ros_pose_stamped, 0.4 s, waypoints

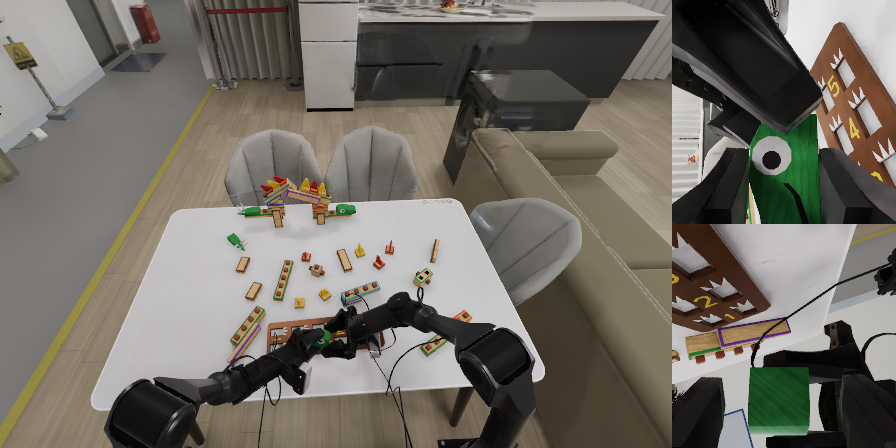R 262 27 121, -7 83 -55, -95 12 30, 60. L 262 54 125, 54 -78 -32, -28 19 -94, 33. Camera -68 23 907, 69 -3 -72, -5 -100 0
right_pose: {position: {x: 0.2622, y: 0.0266, z: 0.1207}, orientation: {x: -0.527, y: 0.706, z: 0.400, w: 0.252}}
right_gripper: {position: 0.0600}
left_pose: {position: {x: 0.2620, y: 0.0535, z: 0.1245}, orientation: {x: -0.290, y: 0.759, z: -0.566, w: 0.141}}
left_gripper: {position: 0.0335}

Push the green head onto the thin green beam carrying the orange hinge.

right_pose: {position: {x: 0.2634, y: 0.0275, z: 0.1206}, orientation: {x: -0.529, y: 0.706, z: 0.399, w: 0.252}}
right_gripper: {position: 0.0565}
left_pose: {position: {x: 0.2621, y: 0.0535, z: 0.1248}, orientation: {x: -0.289, y: 0.759, z: -0.566, w: 0.142}}
left_gripper: {position: 0.0000}
